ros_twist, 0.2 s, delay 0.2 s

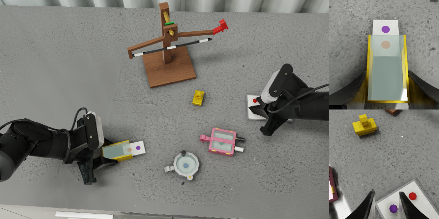R 359 -181 66, 38 57 -73, 85 -53 2, 24. L 240 175 20, 18 -59 -79, -95 -30 1, 40. Camera -1 -5 715, 46 7 -88, 6 -100 -4

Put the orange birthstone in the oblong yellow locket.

right_twist: {linear: {x: 0.005, y: -0.004, z: -0.005}, angular: {x: 0.01, y: 0.01, z: -0.07}}
right_gripper: {position: 0.023}
left_twist: {linear: {x: 0.000, y: 0.000, z: 0.000}, angular: {x: 0.00, y: 0.00, z: 0.00}}
left_gripper: {position: 0.000}
